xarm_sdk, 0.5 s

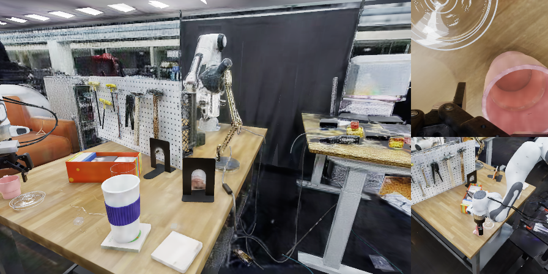R 354 427 47, 0 0 -100, -81 58 0, 88. Camera 120 -478 438, 84 45 -30, 47 -88 3
arm.set_servo_cartesian([353.6, 426.8, 47.0, 180.0, 0.1, -125.7])
arm.set_gripper_position(850)

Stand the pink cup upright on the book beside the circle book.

arm.set_servo_cartesian([352.8, 426.0, 47.3, 179.9, 0.0, -125.8])
arm.set_gripper_position(462)
